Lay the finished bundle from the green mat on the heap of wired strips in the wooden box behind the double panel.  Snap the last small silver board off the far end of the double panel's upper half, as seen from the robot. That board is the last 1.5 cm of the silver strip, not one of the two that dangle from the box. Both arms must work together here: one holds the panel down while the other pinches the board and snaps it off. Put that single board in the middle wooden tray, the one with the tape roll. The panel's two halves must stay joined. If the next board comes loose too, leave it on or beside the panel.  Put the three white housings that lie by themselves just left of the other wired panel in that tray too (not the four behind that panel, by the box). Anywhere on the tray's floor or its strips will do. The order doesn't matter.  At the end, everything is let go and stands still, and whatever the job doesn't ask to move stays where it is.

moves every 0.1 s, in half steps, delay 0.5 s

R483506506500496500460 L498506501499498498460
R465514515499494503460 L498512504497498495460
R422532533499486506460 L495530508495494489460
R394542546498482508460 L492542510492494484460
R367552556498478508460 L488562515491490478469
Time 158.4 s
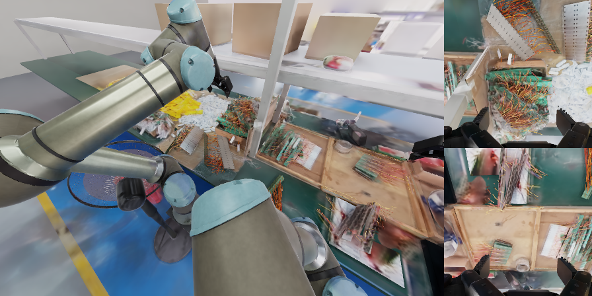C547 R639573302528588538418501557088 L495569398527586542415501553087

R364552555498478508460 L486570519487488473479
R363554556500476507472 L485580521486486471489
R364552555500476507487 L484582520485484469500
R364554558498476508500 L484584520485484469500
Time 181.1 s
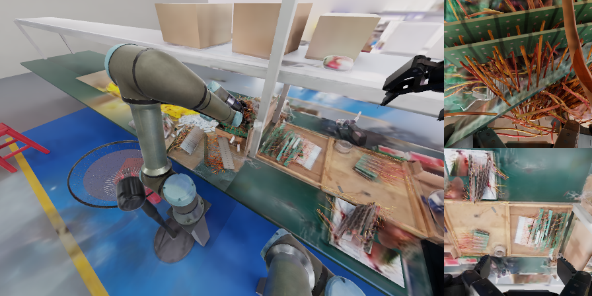C547 R600538314528587541417500555087 L542626436574566513519461590075

L443448489
L429438486
L414436488498498501460
L408444490498496504460
L386462496495490508460
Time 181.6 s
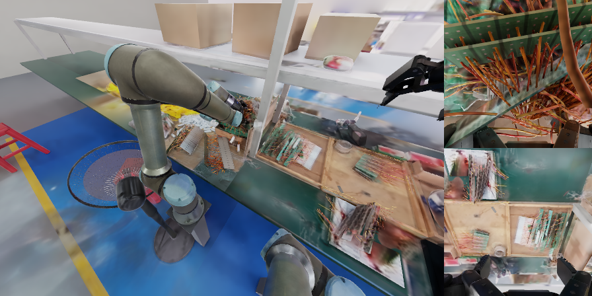C547 R600538314528587541417500555087 L541625435574566513519461590075

L368474501494484513474
L349494508488478519490
L344504509487476520500
L342512515485474521500
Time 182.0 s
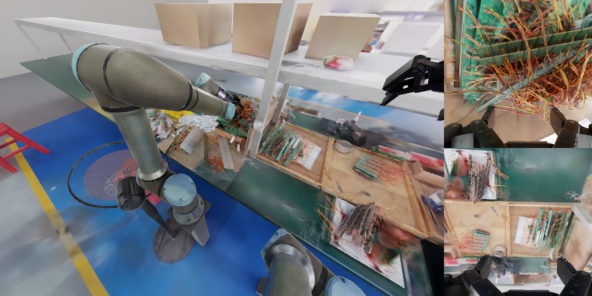C547 R600538314528587541417500555087 L528615433573567513518462591067

L344516516485474521500
L345524525484472524500
L347530528483472525500
L352542535482470528500
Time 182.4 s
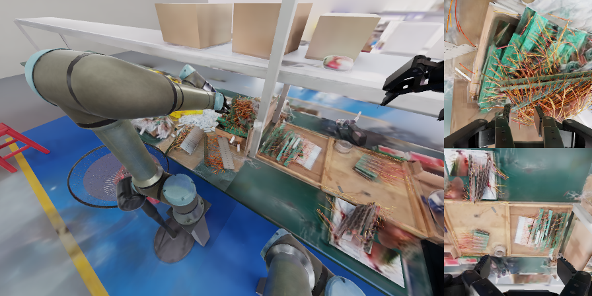C547 R600538314528587541417500555087 L504612434565574516512469594034

L354546538482468528500
L357554543480466529500
L359558547480464529500
L364562555480466529500
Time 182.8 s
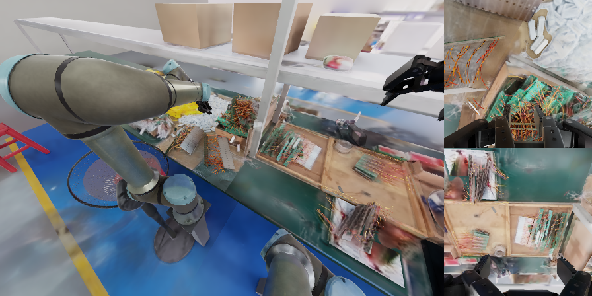C547 R600538314528587541417500555087 L476615437551584519499479598034

L369566559482468528500
L384566571485476521500
L397568577489480516500
L418568587492488510500
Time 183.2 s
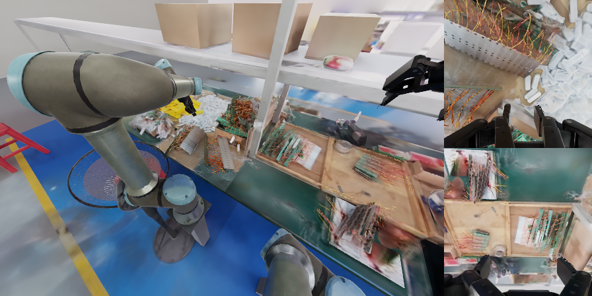C547 R600538314528587541417500555087 L449624444532593517482489598034

L427570591495492508500
L443566590
L450560586
L467542564
